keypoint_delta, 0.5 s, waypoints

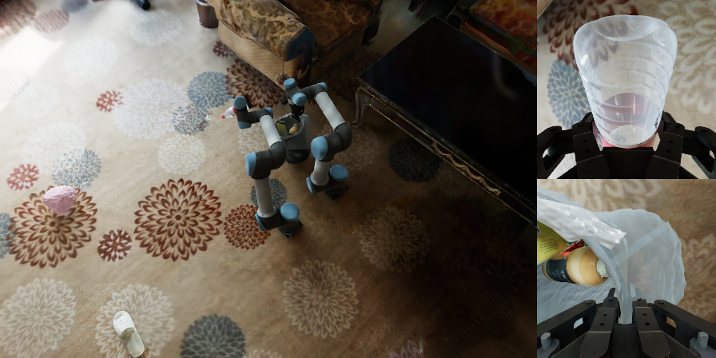R 195 2044 1506, 25 94 -24, 68 0 73, 7. L -212 2061 1607, -11 86 50, 40 50 -77, 57. Camera 2345, 0 89 46, 100 0 0

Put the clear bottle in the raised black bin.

R500500500505500505495501494 L611379414558448573557506490
